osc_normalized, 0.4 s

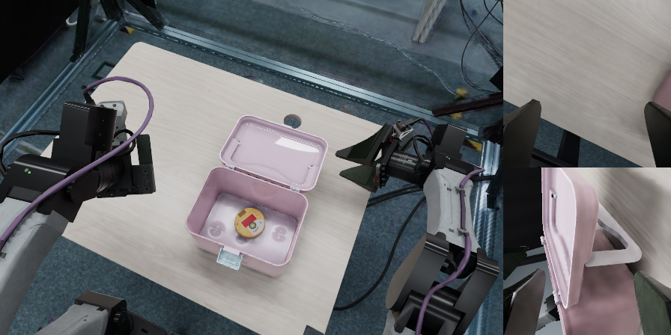R 497 -71 107, 15 94 -32, -1 -32 -95, 71. L 238 297 191, 51 27 -82, 47 -88 0, 82. Camera 68 -39 801, 42 19 -88, 41 -91 0

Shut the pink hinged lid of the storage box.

[0.040, 0.169, -0.055, -0.002, -0.005, -0.002, -0.64, 0.000, 0.000, 0.000, -0.002, -0.002, 0.001, -0.89]
